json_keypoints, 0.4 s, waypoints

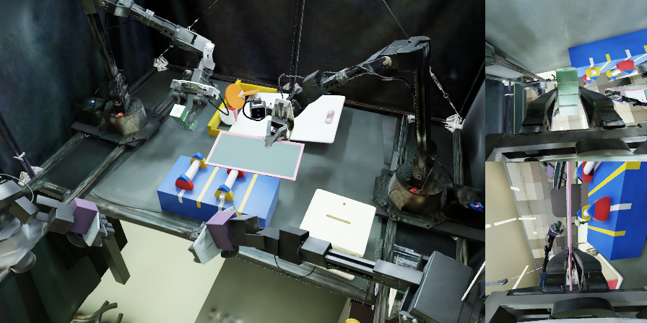R -112 -75 184, -98 15 -10, 9 -3 -99, 3. L -55 203 158, -75 1 -66, -11 -99 11, 37. Camera -799 -279 800, 68 27 -68, 37 -93 0
{"right": {"points": [5.9, -92.9, 196.3, -113.3, -74.4, 196.1, -111.1, -75.2, 172.9]}, "left": {"points": [34.9, 201.9, 237.7, -58.2, 174.9, 161.5, -52.0, 231.0, 155.2]}}

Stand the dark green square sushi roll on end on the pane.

{"right": {"points": [-34.4, 8.5, 194.6, -153.3, 27.7, 194.5, -151.6, 27.4, 174.5]}, "left": {"points": [44.0, 272.6, 231.3, -71.4, 257.3, 200.7, -72.2, 277.3, 200.0]}}
